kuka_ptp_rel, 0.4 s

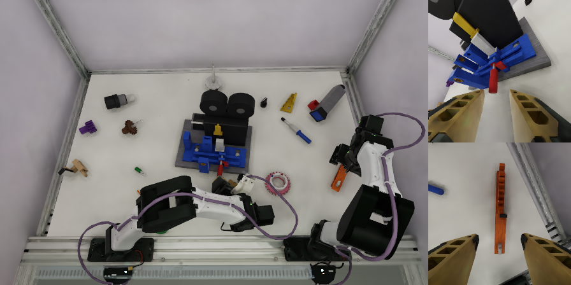R joints -24 77 52 -49 5 6, 244 -425 95, 21 -18 -96, -51 -86 5, 63. L joints -80 125 77 -51 -66 -55, 211 -22 55, 89 22 -40, -10 -76 -64, 39. Camera -159 -4 966, 49 2 -87, 0 -100 -2

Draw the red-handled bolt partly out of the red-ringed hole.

R: PTP_REL {A1 -0.53, A2 0.59, A3 0.41, A4 0.13, A5 -0.13, A6 0.15}
R: GRIP(63.1)
L: PTP_REL {A1 0.75, A2 -0.16, A3 -1.34, A4 1.94, A5 -0.30, A6 1.53}
L: GRIP(38.3)
